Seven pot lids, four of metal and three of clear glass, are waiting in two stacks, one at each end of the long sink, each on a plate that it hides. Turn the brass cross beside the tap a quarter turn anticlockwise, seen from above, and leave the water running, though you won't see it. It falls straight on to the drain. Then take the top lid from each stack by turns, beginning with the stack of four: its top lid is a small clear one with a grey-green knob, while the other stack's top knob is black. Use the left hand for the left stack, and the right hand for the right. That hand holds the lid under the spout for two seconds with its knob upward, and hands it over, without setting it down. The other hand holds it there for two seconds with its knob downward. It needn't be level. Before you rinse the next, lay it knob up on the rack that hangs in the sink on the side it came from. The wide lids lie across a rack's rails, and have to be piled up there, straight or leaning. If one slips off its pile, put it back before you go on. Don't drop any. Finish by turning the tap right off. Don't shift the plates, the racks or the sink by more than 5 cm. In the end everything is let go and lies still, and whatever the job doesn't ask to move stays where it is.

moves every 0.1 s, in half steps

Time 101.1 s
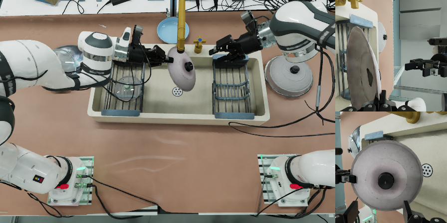C572 R540671366424565500565576500067e631588261 L501678368596529499529404500004e390595282

L498498495
L499496497
L499496497
L499494497
L499494497
R482516500 L499494497
R462532502 L499494497
R445548503 L499496497
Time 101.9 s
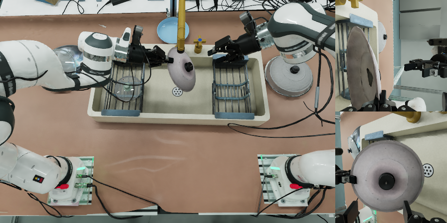C572 R538672366424565501565576499067e630588262 L501678368596529499529404500004e390595282

R435562507501500498500 L499496497
R427570510
R423572512
R424566515
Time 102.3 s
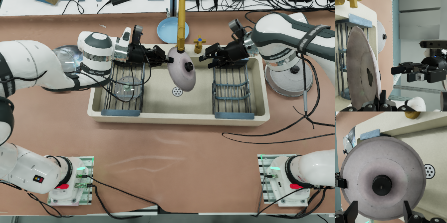C572 R530681364426567503567574499067e628589266 L501678368596529498529404500004e390594281

R427556519499498502500
R432546521
R446532521
R451526519
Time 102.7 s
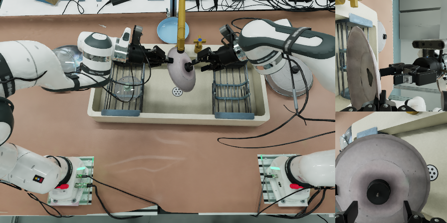C572 R524687365426567503567574498067e627589273 L501678367596529498529404500004e390594281

R456522519
R457522517
R457522515
R458524513
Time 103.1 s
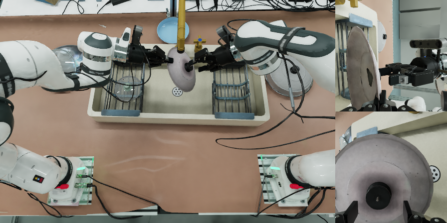C572 R522689365426567503567574498067e626590276 L501678367596529498529404500004e390594281

R460524514
R460524514
R462520515
R466518515
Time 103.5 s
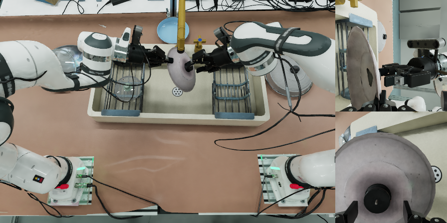C572 R520690365426567502567574498067e625590278 L501678367596529498529404500004e390594281

R469514514
R472512513
R473510514
R474510512
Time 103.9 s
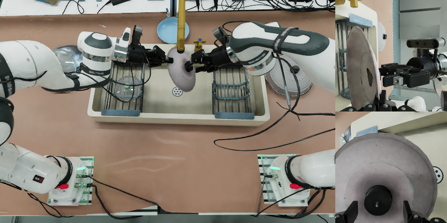C572 R519691366426567502567575498067e625591279 L501678367596529498529404500004e390594281

R477510511
R484510510
R494508508
R499502506
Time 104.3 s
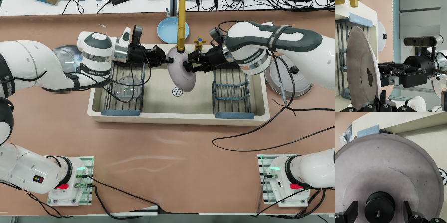C572 R516693367425566502566575499067e624592283 L501678367596529498529404500004e390594281

R504498502
R504494497
R503494495
R503494493
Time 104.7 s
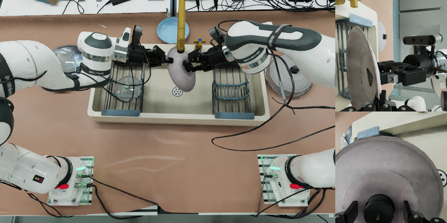C572 R516693368425566502566575499067e624592283 L501678367596529498529404500004e390594281

R505494494
R506494496
R506494496
R506496496
R507496494
R505498494
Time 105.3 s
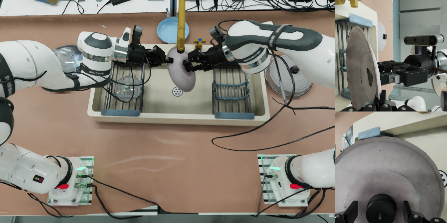C572 R516692368425566502566575500067e624592283 L501678367596529498529404500004e390594281

R505500494
R505504494
R505504494
R504504495
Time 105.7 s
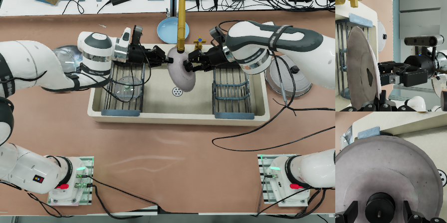C572 R516692367425566502566575500067e624592282 L501678367596529498529404500004e390594281

R501500498
hold
hold
hold
R498498499500500500460
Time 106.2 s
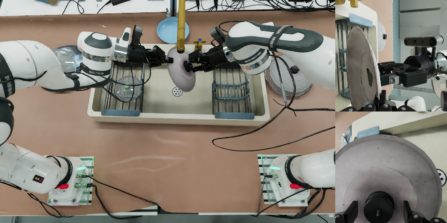C572 R517692367425566502566575500066e624592282 L501678367596529498529404500004e390594281

R500498500500500500460
R500500500500502500460
R500500500500502500460
R500502500500500500463
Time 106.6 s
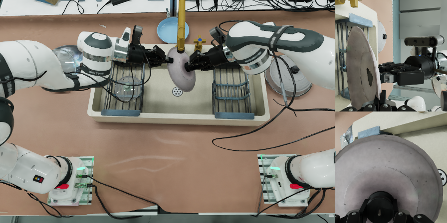C572 R516692367425566502566575500037e624592282 L501678367596529498529404500004e389594281

R500502500500500500464
R500502500500500500464
hold
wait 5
L499500502500500500538
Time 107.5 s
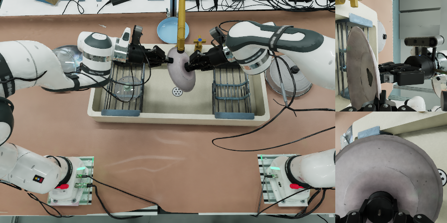C572 R516692367425566502566575499037e624592282 L501678367596529498529404500004e389594281

L499500502500500500538
L499500502500500500538
L500502500499500502526
R497494505 L500506500499500502513
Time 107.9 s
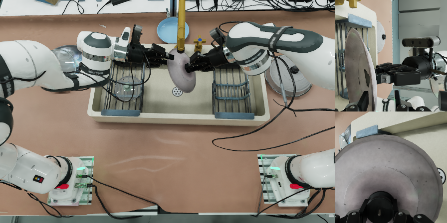C572 R517693366425566502566575499037e624592282 L500677368596529499529404500042e389594281

R497494505 L500506500
R497494505 L500506500
R497494505 L500506500
R497494505 L500506500
R497494505 L500506500
